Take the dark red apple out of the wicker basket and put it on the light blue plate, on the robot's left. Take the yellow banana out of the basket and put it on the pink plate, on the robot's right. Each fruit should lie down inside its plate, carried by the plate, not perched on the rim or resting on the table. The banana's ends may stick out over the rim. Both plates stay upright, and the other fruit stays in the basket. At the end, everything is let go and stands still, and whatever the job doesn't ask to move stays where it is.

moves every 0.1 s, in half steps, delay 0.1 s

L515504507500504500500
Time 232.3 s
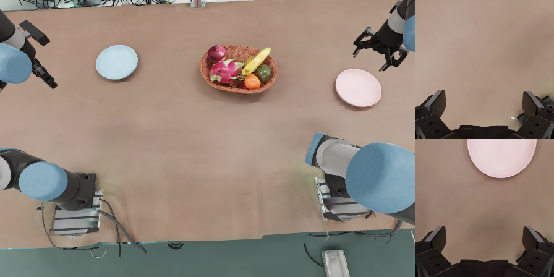C569 R631669384502600500576498435085 L364671371498600496577499436085

L529508513500510500500
L567518532500520500500
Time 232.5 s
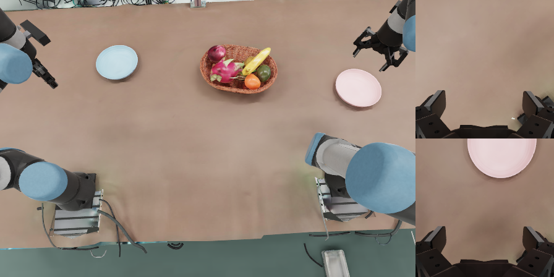C569 R631669384502600500576498435085 L365671372498600496576499435085

L594524546500528500500
L618530559500536500500
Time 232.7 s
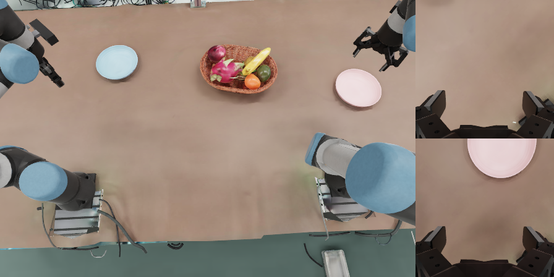C569 R631669384502600500576498435085 L371673375498600496572499430085

L623532560501538498500
L626534562501540498500
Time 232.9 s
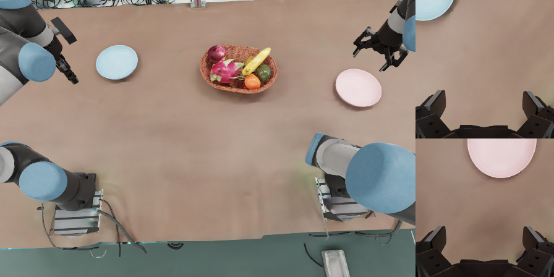C569 R631669384502600500576498435085 L382675380498600497563499422085

L625534561498538499500
L625534561498538499500
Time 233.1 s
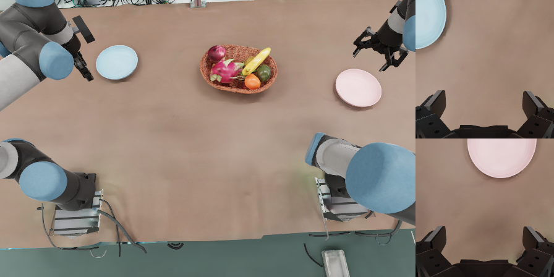C569 R631669384502600500576498435085 L394678386498600498553499415085

L626534559500538500500
L627534560500540500500
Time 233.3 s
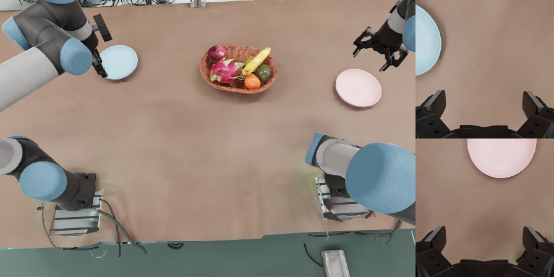C569 R631669384502600500576498435085 L405681392498600497542498409085

L626534562500540500500
L625534561500538500500
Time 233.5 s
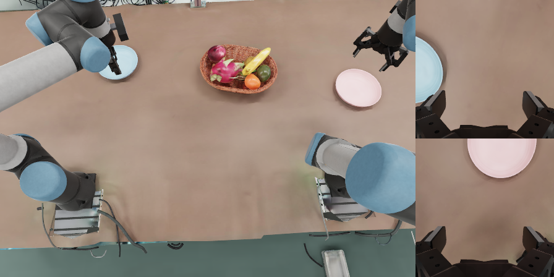C569 R631669384502600500576498435085 L417684397498600498531499405085

L625534561500538500500
L625534561500538500500
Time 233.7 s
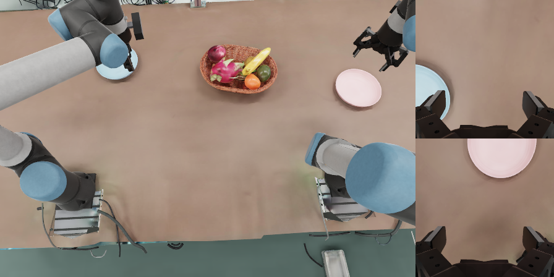C569 R631669384502600500576498435085 L429687403498600498519499402085

L625536561498540499500
L626536559500540500500
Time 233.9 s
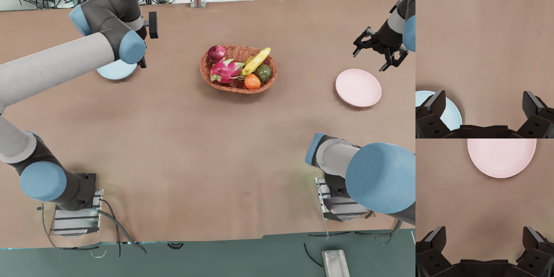C569 R631669384502600500576498435085 L440689409498600499507499400085

L626536559500540500500
L625536561500538500500
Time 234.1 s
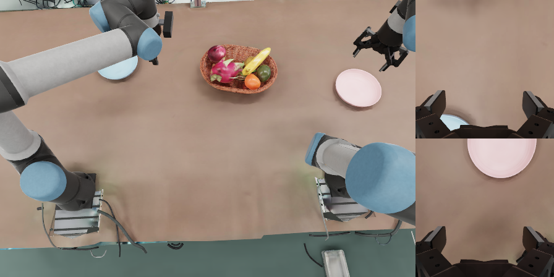C569 R631669384502600500576498435085 L452692415499600499494499400085

L625536561498538499500
L625538561500538500500
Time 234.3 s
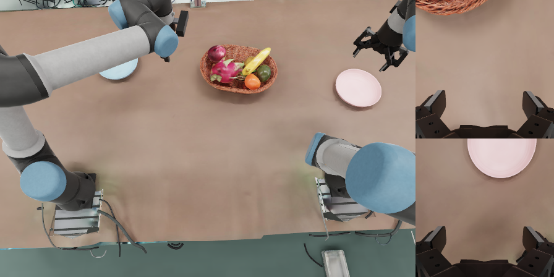C569 R631669384502600500576498435085 L463695421499600499482499402085

L626538559500538500500
L624538558500538500500
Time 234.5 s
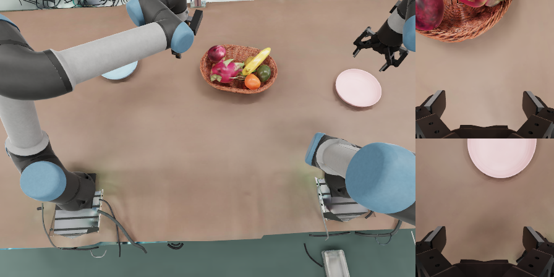C569 R631669384502600500576498435085 L475698426499600500470500405085

L624538558500540500500
L618538557500538500500
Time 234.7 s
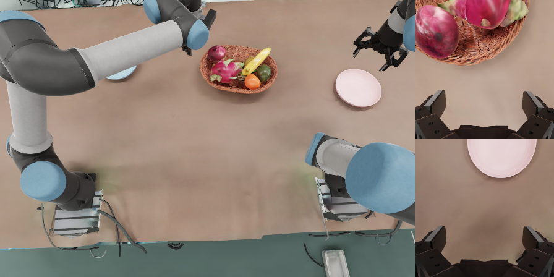C569 R631669384502600500576498435085 L487701432500600500459500409085

L614538555499536502500
L583532540499526502500
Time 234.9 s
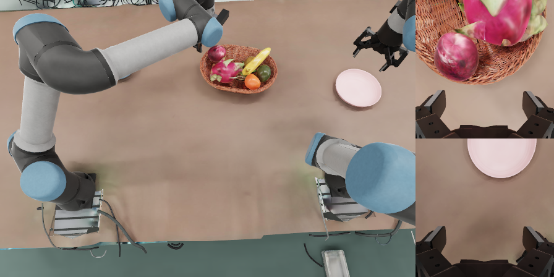C569 R631669384502600500576498435085 L498703438500600501448501415085

L558526524499518502500
L522516509499508502500
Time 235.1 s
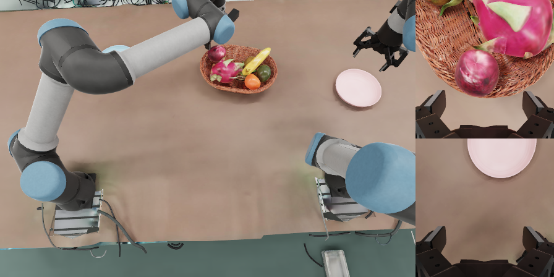C569 R631669384502600500576498435085 L506705441500600501441501419085

L511510502
L499508497
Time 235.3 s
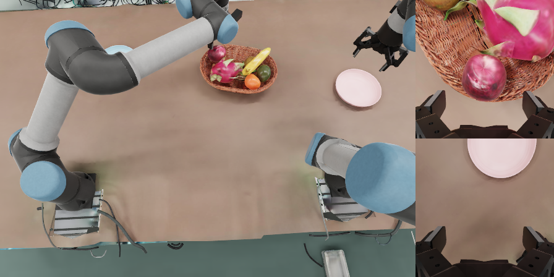C569 R631669384502600500576498435085 L508706442500600501439501421085

L499508497
L497508498
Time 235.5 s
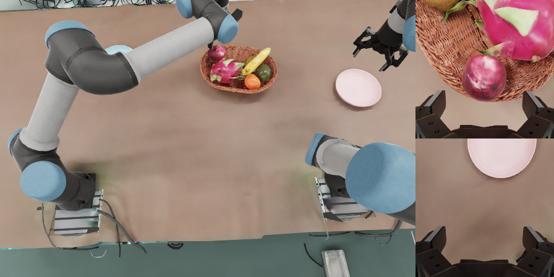C569 R631669384502600500576498435085 L508706442500600501439501421085

L497508498
L498506499
L498504499
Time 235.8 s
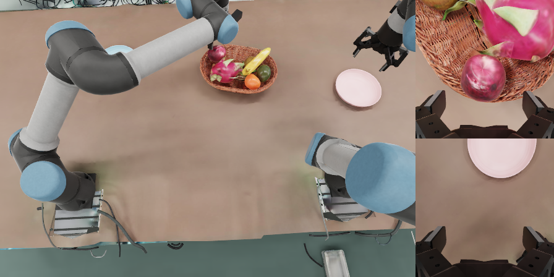C569 R631669384502600500576498435085 L508707442500600500439500421085

hold
hold
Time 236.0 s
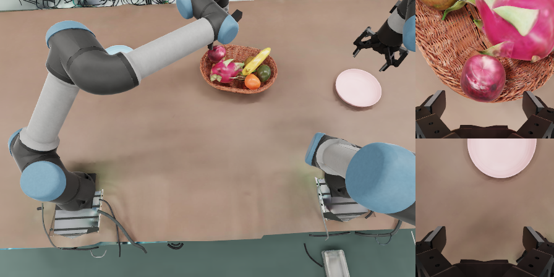C569 R631669384502600500576498435085 L508707442500600500439500421085

hold
hold
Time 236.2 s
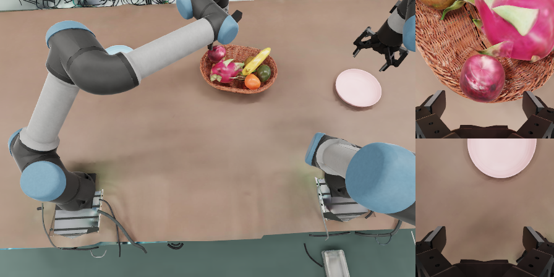C569 R631669384502600500576498435085 L508707442500600500439500421085

L501508503
L501516503
L500540504
L498560503
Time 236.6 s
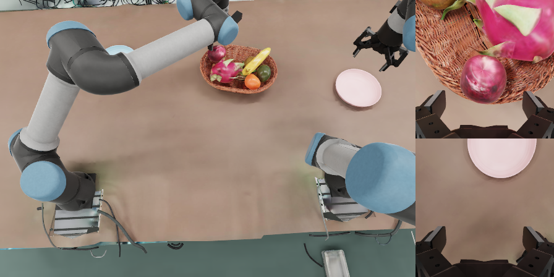C569 R631669384502600500576498435085 L508709442500600500439500421085

L498572503
L497568501
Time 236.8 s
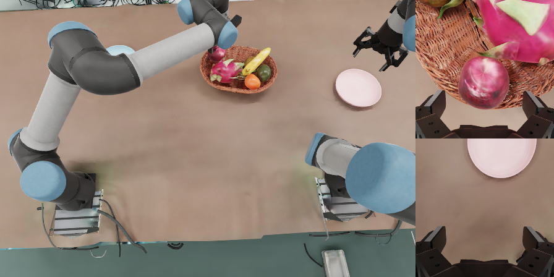C569 R631669384502600500576498435085 L508714443500600500439500421085

L497558501
L497548501
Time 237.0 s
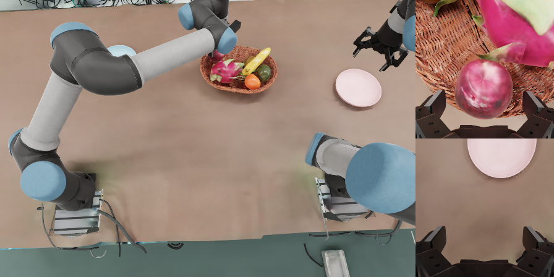C569 R631669384502600500576498435085 L508720443500600500439500421085

L497538501
L497532501
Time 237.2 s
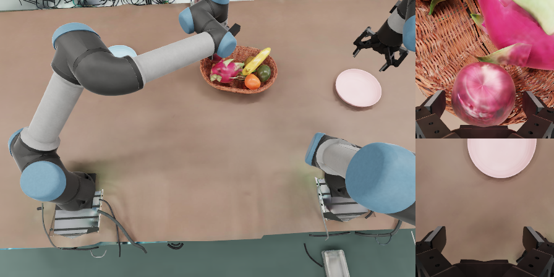C569 R631669384502600500576498435085 L508724443500600500439500421085

L497518501500500500460
L499508502500500500460
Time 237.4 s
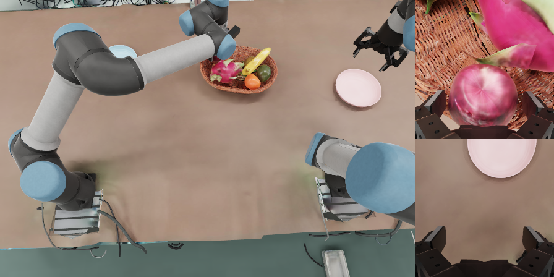C569 R631669384502600500576498435085 L508726443500600500439500421083

L497502501500500500460
L497502501500500500472
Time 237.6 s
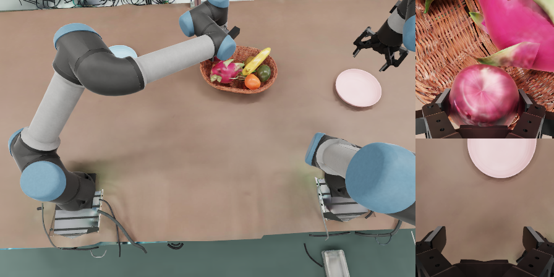C569 R631669384502600500576498435085 L508726443500600500439500421067

L497502501500500500474
L499500502500500500474
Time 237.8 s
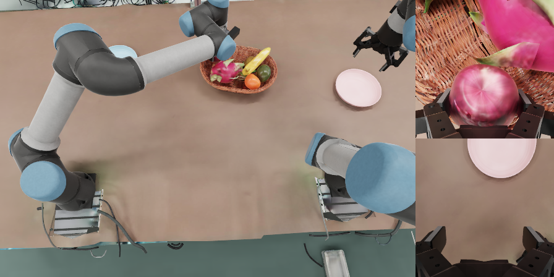C569 R631669384502600500576498435085 L508726442500600500439500421066

L499500502500500500474
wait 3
L499484502
L499466502
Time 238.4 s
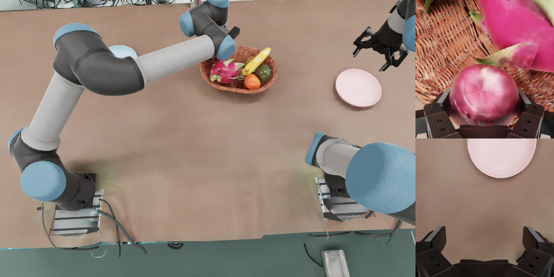C569 R631669384502600500576498435085 L508726443500600500439500421066

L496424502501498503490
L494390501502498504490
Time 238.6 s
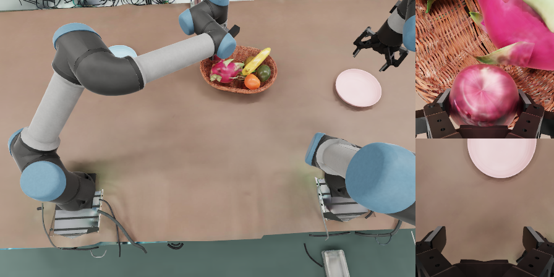C569 R631669384502600500576498435085 L507723443499600500439500421066

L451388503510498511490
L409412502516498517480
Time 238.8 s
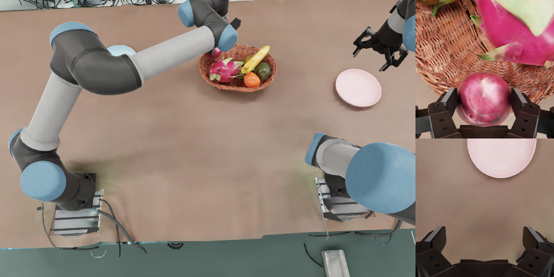C569 R631669384502600500576498435085 L506714443497600501439499420054

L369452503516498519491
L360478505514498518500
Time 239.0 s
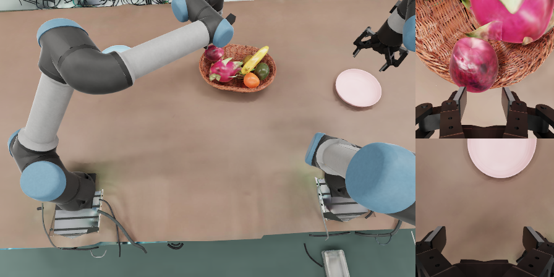C569 R631669384502600500576498435085 L496708443491599506440499420040

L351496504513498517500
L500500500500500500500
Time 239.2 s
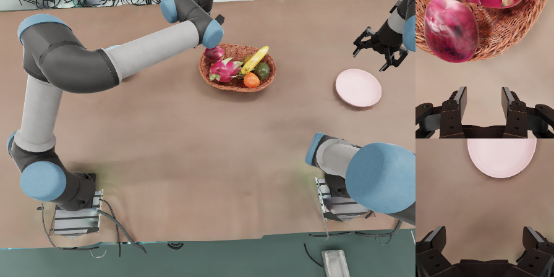C569 R631669384502600500576498435085 L483707444485598510440498420040

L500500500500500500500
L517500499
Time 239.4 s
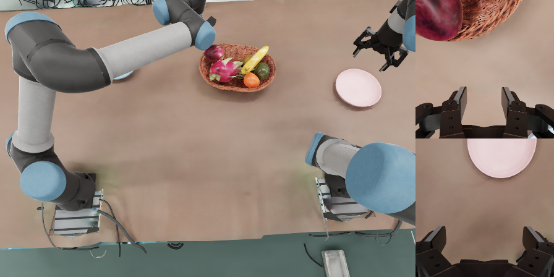C569 R631669384502600500576498435085 L481708444484598510441498420040

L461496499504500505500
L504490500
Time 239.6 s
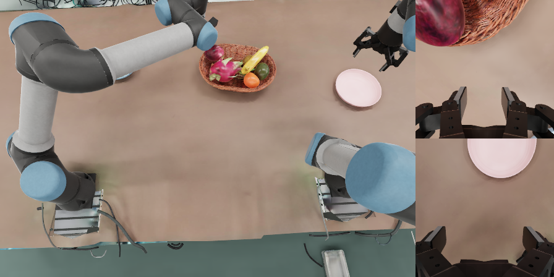C569 R631669384502600500576498435085 L479709444482598510441498420040

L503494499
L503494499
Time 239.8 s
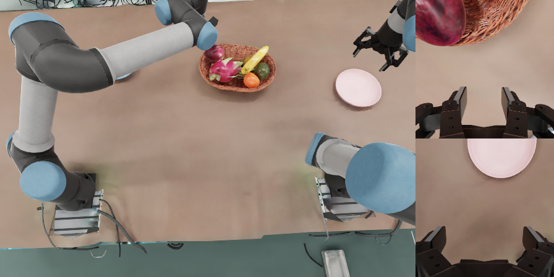C569 R631669384502600500576498435085 L479708444482598510440498420040

L516494501499498497506
L528492501497496493506
L562494503494492487522
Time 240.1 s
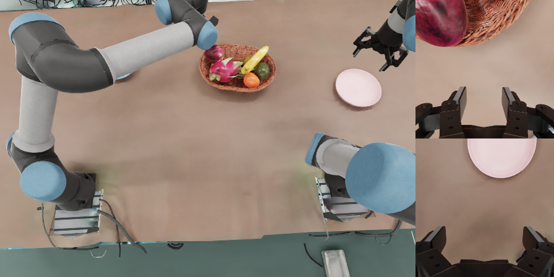C569 R631669384502600500576498435085 L480708444483598510441498419043

L585494503490490482517
L601496504489488479531
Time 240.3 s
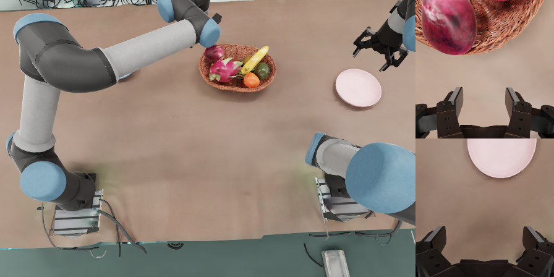C569 R631669384502600500576498435085 L486707444488599508443499418054

L601496504489488479519
L577500501491492485521
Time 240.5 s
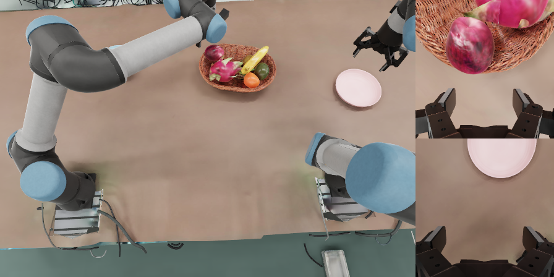C569 R631669384502600500576498435085 L495706445494600504446500416070

L554504500495494490509
L523506498498498496505
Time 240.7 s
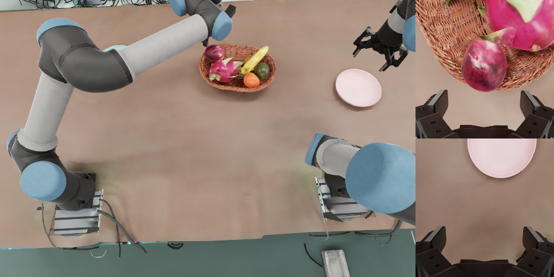C569 R631669384502600500576498435085 L502705445499600501448501414082

L510506499
L503506499
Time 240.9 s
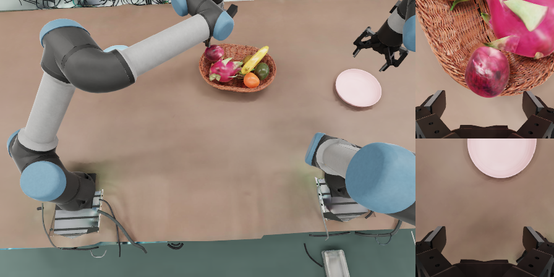C569 R631669384502600500576498435085 L504705445501600501449501414085

L503506499
L503506499
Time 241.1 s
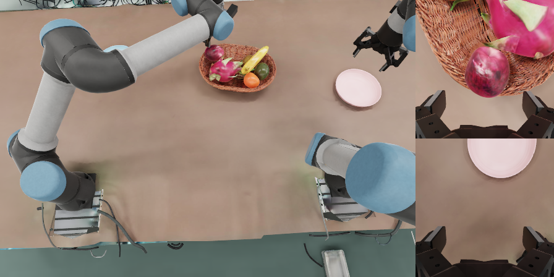C569 R631669384502600500576498435085 L504705445501600501449501414085

L501504498
hold
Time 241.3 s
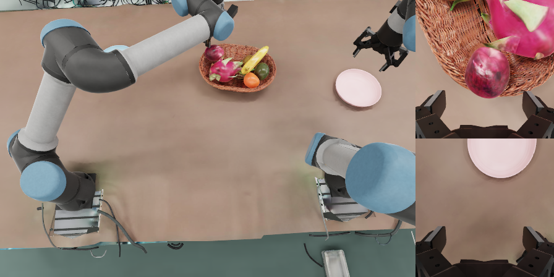C569 R631669384502600500576498435085 L504706445501600501449501414085

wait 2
L499510497
L500520496497500501500
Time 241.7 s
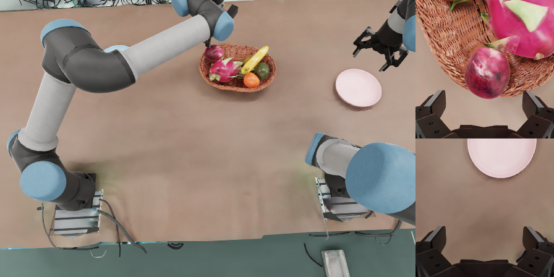C569 R631669384502600500576498435085 L504706445501600501449501414085

L500542493
L501560491
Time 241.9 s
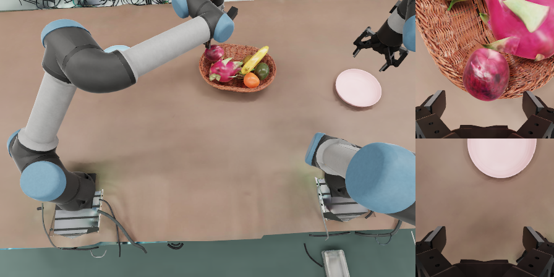C569 R631669384502600500576498435085 L504708445500600500449500414085

L500570493
L501570498
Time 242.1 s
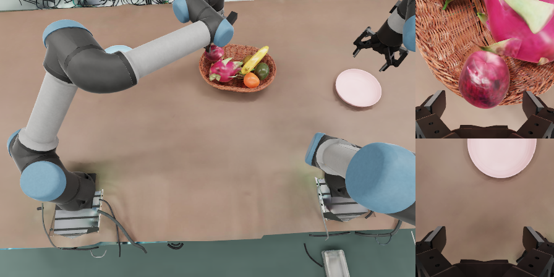C569 R631669384502600500576498435085 L504714444500600500449500414085

L500558500
L500550500
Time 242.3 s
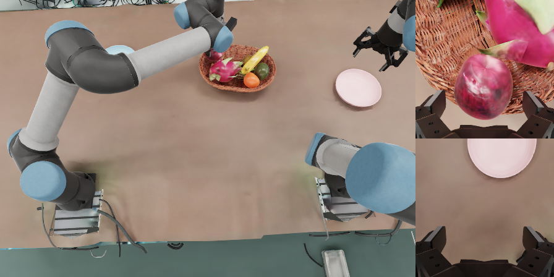C569 R631669384502600500576498435085 L504720444500600500449500414085

L498536499
L498530499
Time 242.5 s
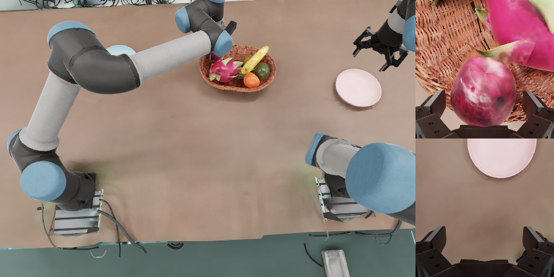C569 R631669384502600500576498435085 L504724444500600500449500414085

L498516499499500502460
L500506500499500502460
